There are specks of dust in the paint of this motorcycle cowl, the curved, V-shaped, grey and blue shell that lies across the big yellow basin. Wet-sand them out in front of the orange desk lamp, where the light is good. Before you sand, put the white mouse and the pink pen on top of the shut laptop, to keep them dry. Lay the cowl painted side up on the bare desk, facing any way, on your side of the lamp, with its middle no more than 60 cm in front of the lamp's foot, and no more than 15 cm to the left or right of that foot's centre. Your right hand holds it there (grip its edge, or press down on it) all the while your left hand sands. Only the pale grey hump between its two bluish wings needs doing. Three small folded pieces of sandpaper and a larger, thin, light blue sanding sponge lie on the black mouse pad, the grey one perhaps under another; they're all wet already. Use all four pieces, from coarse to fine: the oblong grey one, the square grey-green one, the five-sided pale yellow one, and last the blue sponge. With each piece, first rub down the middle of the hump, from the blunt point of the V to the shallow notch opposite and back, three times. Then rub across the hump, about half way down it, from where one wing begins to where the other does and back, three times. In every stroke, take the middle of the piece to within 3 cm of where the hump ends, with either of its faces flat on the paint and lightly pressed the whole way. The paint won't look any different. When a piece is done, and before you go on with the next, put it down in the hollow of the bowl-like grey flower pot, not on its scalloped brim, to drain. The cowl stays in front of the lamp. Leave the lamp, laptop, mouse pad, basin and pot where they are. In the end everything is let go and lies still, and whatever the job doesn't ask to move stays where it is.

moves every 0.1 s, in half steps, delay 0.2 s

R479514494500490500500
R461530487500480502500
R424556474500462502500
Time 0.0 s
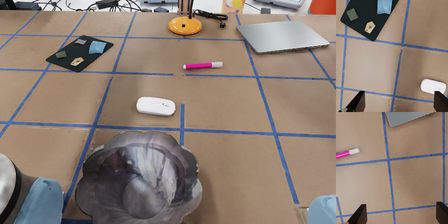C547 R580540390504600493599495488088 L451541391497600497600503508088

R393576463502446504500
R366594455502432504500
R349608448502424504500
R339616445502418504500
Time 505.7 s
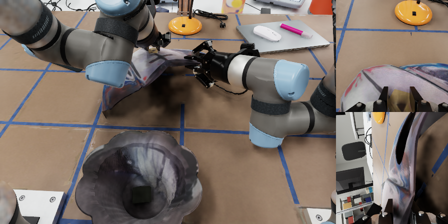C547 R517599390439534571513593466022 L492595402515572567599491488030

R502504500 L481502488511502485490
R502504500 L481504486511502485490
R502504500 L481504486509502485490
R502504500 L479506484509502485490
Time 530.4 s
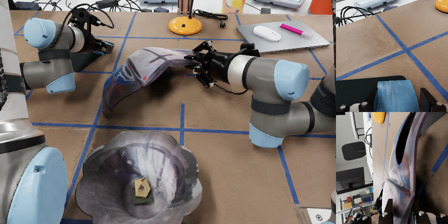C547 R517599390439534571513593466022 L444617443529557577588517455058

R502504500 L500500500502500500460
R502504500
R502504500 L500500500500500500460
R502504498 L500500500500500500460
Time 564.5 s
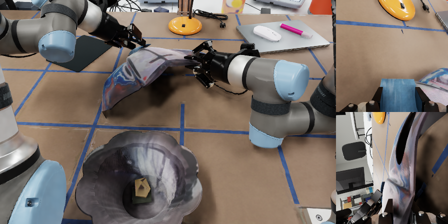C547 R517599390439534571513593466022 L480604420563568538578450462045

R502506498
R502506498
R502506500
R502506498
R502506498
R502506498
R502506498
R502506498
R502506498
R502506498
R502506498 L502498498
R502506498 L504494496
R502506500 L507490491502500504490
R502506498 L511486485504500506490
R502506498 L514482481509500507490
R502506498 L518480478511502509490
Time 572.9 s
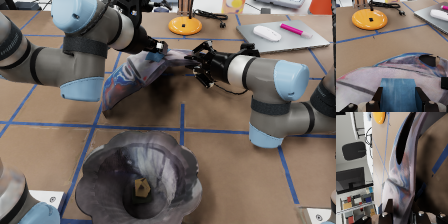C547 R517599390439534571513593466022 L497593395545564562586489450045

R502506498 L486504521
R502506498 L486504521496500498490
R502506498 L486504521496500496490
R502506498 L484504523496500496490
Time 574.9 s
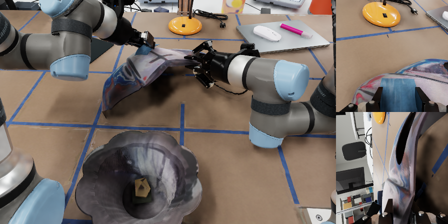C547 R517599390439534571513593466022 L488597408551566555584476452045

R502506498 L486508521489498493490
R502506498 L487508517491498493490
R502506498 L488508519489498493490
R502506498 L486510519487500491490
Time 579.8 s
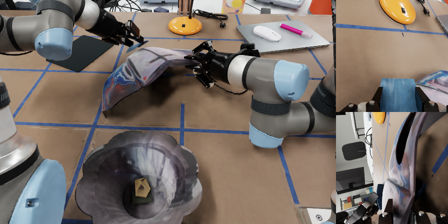C547 R517599390439534571513593466022 L478600418560568542580451464045

R502506498 L479448347548446520490
R502506498 L488470377537456515490
R502506498 L494494406529468510490
R502506498 L501510438518480504490
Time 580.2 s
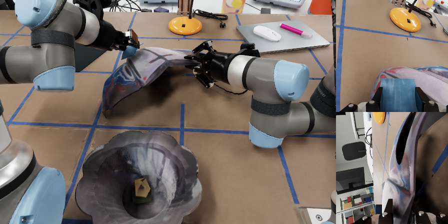C547 R517599390439534571513593466022 L476595402543563565590465475045

R502506500 L505522461510488503490
R502506500 L504520480504494502490
R502506498 L503514490
R502506498 L501508494
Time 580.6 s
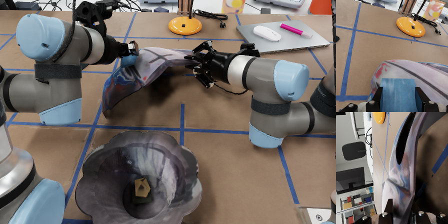C547 R517599390439534571513593466022 L476595393534557575593470481045

R502506498 L500504496
R502506498 L500504498
R502506498
R502506498
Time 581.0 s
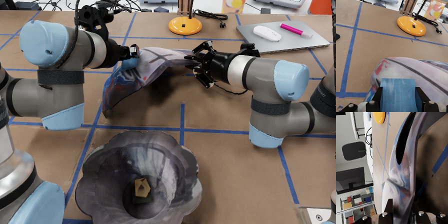C547 R517599390439534571513593466022 L476596393533557576594470482045

R502506498
R502506500
R502506500
R502506498
R502506498
R502506498
R502506498 L500502500
R502506498
R502506498 L502502500
R502506498 L502504500
R502506498
R502506498
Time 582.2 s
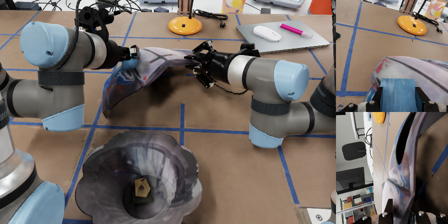C547 R517599390439534571513593466022 L476597392533557575594470482045

R502506498 L502504500
R502506498
R502506498
R502506498 L502504500
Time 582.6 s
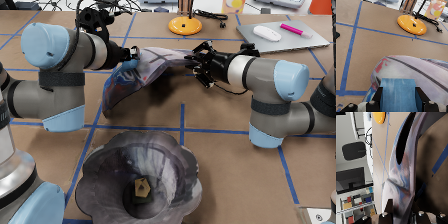C547 R517599390439534571513593466022 L476597392533557575594470482045

R502506500
R502506498
R502506498 L500504500
R502506498 L500500500
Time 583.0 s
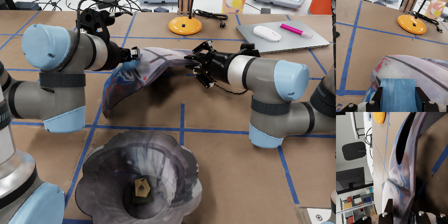C547 R517599390439534571513593466022 L477598392533557576594470482045

R502506498
R502506498 L500498498
R502506498 L498496498
R502506500 L498496496
R502506498 L498496496
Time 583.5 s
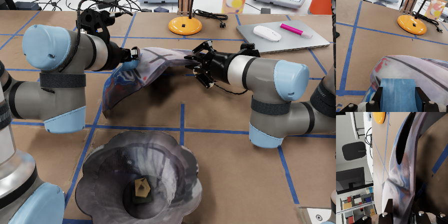C547 R517599390439534571513593466022 L477598392533557576594470482045

R502506500 L502494500
R502506498 L504494502
R502506498 L508494505
R502506498 L511494509502500502490
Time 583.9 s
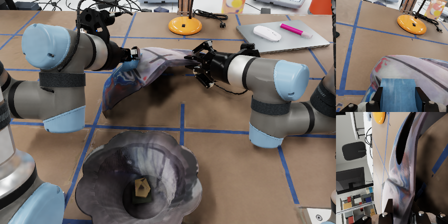C547 R517599390439534571513593466022 L477597392533557575594470482045

R502506498 L515494511
R502506498 L515494511
R502506498 L515496511500498504490
R502506498 L515496511
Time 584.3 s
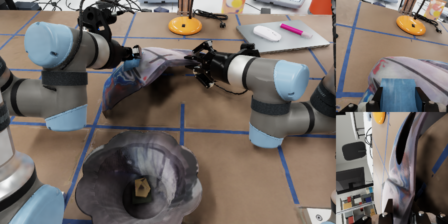C547 R517599390439534571513593466022 L478597393532557576594471482045

R502506498 L515496511
R502506500 L517494511
R502506498 L517494511498500502490
R502506498 L517494511
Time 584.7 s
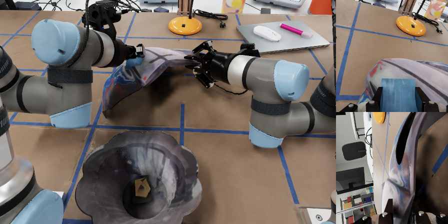C547 R517599390439534571513593466022 L480596394531557576594472483045

R502506498 L517494511498500504490
R502506498 L517494511
R502506498 L517496511498500504490
R502506498 L517496511498500504490
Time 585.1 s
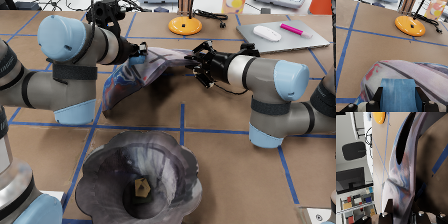C547 R517599390439534571513593466022 L482596396530558576595473483045

R502506498 L517496511497500506490
R502506498 L519494510497500506490
R502506498 L519494510497500506490
R502506500 L519494510497498506490
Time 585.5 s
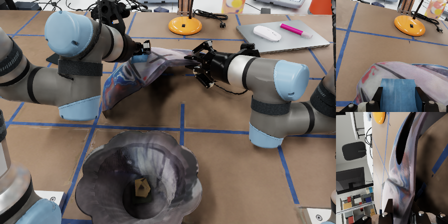C547 R517599390439534571513593466022 L484596397529559575595475483045

R502506500 L519494512495498506490
R502506498 L519494512495498508490
R502506498 L519494512493498511490
R502506498 L519494512491498513490
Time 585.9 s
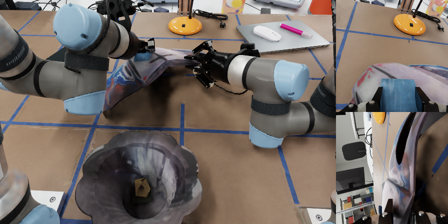C547 R517599390439534571513593466022 L486595398527561574596477484045

R502506498 L519496512489498513490
R502506498 L519496512489498515490
R502506498 L519496512489498515490
R502506498 L519496512487498515490
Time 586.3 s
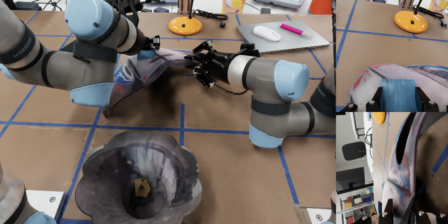C547 R517599390439534571513593466022 L488595400523565572597481486045

R502506498 L519496512487498517490
R502506498 L519498512487498517490
R502506498 L517498513487498517490
R502506498 L517500513487498517490
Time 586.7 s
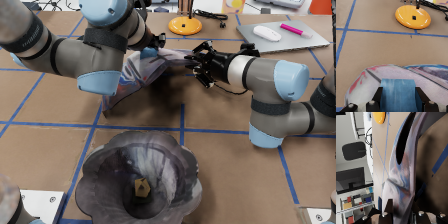C547 R517599390439534571513593466022 L490595402518570569598487488045

R502506498 L517500511487498517490
R502506498 L519502510487496517490
R502506498 L519504512487496517490
R502506498 L521504512487496517490
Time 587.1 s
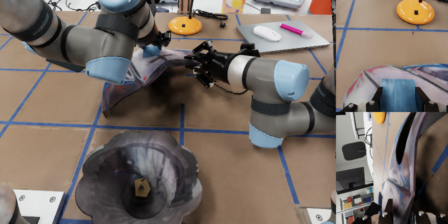C547 R517599390439534571513593466022 L492595403512575565599494489045

R502506498 L521506514485498517490
R502506498 L521508516485498517490
R502506500 L517508513487498515490
R502506498 L519508514489498515490
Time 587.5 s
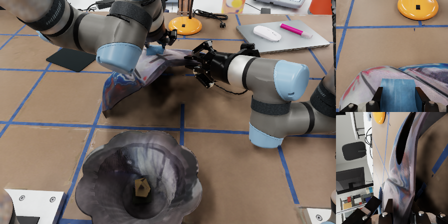C547 R517599390439534571513593466022 L495596405506579562600500491045

R502506498 L519508514489498515490
R502506498 L517506513491498511490
R502506498 L517508513489498511490
R502506498 L519510512489498511490
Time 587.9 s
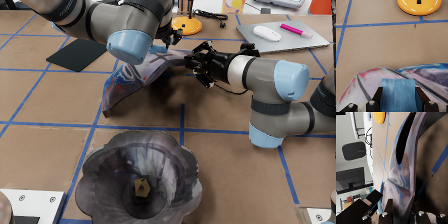C547 R517599390439534571513593466022 L497597407500582558599506491045

R502506498 L517508513491498511490
R502506498 L517510513491498511490
R502506500 L519510514489496513490
R502506498 L519512514489496513490
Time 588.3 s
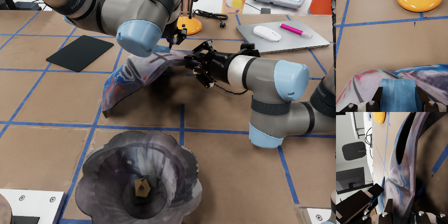C547 R517599390439534571513593466022 L500598408496584554599510492045

R502506498 L519512514489496511490
R502506498 L517512513491498509490
R502506498 L509506507494500504490
R502506498 L500502500500500500490
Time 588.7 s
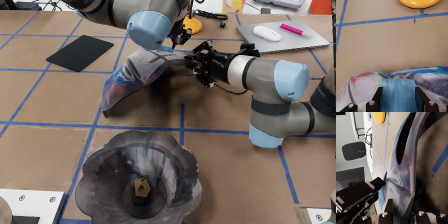C547 R517599390439534571513593466022 L502599410491586551599515493045

R502506498 L491496493504502496490
R502506498 L485492487507502493490
R502506498 L479490484509502491490
R502506498 L479490486507502491490
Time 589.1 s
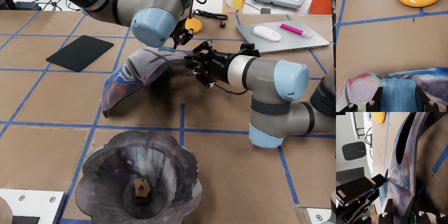C547 R517599390439534571513593466022 L503599411490586550599516493045

R502506500 L479490484507502491490
R502506498 L477490484509502489490
R502506498 L479490484507502489490
R502506498 L477490484509502487490
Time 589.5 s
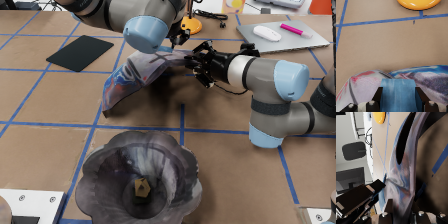C547 R517599390439534571513593466022 L501598409494584553599512492045

R502506498 L474492482511502487490
R502506498 L477492484509502489490
R502506498 L477494484511502487490
R502506498 L476494482511502485490
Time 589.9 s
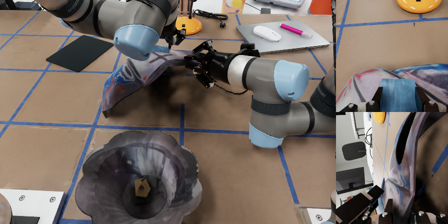C547 R517599390439534571513593466022 L499597407499582557599507492045

R502506498 L479494486509502487490
R502506498 L479494484509502487490
R502506500 L477494484509502487490
R502506500 L476494482511504485490
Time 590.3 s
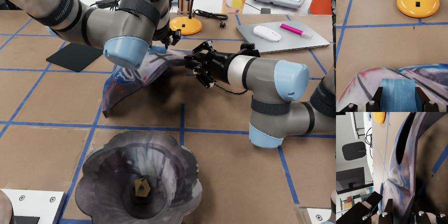C547 R517599390439534571513593466022 L496596406504579561600502491045

R502506498 L476496482513504483490
R502506498 L476496482513504483490
R502506498 L477496484513502483490
R502506498 L477498484513502483490
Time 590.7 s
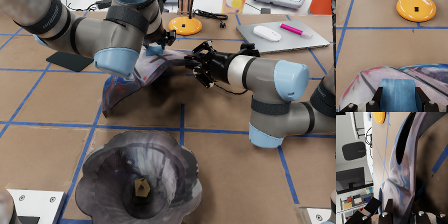C547 R517599390439534571513593466022 L494595404510576564599496490045

R502506498 L479498484513502483490
R502506498 L479500486513502483490
R502506498 L479502486513504483490
R502506498 L479502486511504483490
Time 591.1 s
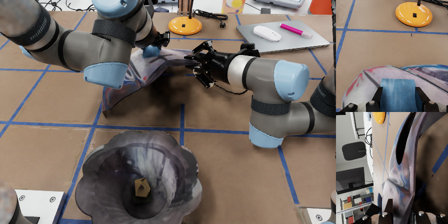C547 R517599390439534571513593466022 L492595402516571568599490488045

R502506498 L477504484511504483490
R502506498 L475504484511502483490
R502506498 L474504482511502485490
R502506498 L472506482509502485490
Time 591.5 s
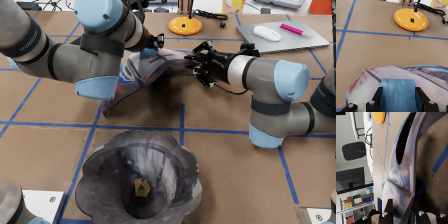C547 R517599390439534571513593466022 L490595401522566572598483486045

R502506498 L472506480509502487490
R502506498 L477506484505502490490
R502506498 L476506482505502492490
R502506498 L474506482503502492490
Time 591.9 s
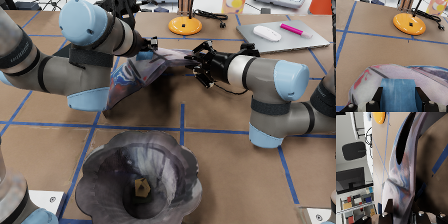C547 R517599390439534571513593466022 L487595399527562574596478484045

R502506498 L474506482503500494490
R502506498 L475508484503500494490
R502506498 L477508484
R502506498 L479508486
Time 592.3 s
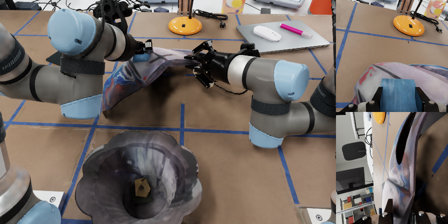C547 R517599390439534571513593466022 L484596397529559575595475483045

R502506500 L479506486500500496490
R502506498 L483506487
R502506498 L483506489
R502506498 L485506489
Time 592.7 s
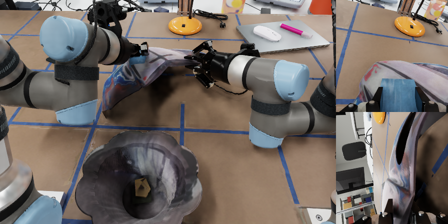C547 R517599390439534571513593466022 L482596396530557576595473483045

R502506498 L485506491500502498490
R502506498 L485506491
R502506498 L487506491
R502506498 L487506491
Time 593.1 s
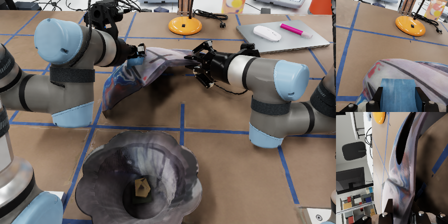C547 R517599390439534571513593466022 L480596394531557576594472482045

R502506498 L489504493
R502506500 L489504493
R502506498 L489504493
R502506498 L489504493500500498490
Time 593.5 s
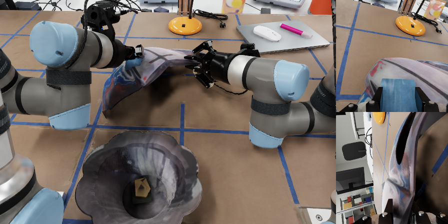C547 R517599390439534571513593466022 L479597394532557576594472482045

R502506498 L491504493
R502506498 L492504495
R502506498 L494504495
R502506498 L494504495
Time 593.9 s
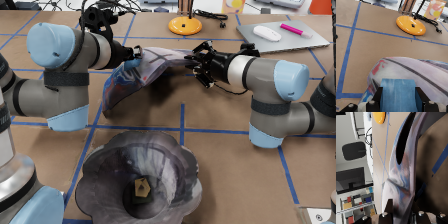C547 R517599390439534571513593466022 L478597393532556576594471482045

R502506498 L492504495
R502506500 L492504495
R502506500 L492504495
R502506498 L492504495
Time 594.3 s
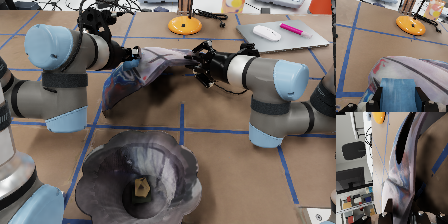C547 R517599390439534571513593466022 L477597393532556576594471482045

R502506498 L494504495
R502506498 L496502496
R502506498 L496502496
R502506498 L498502498
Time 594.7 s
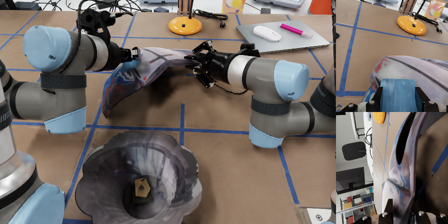C547 R517599390439534571513593466022 L477597392532556576594471482045

R502506498
R502506498
R502506498
R502506498
R502506498
R502506500
R502506498
R502506498
R502506498 L502500502
R502506498 L504498504
R502506498 L509496507
R502506498 L513496509
R502506498 L515494511
R502506498 L519494510
R502506500 L519494512498500502490
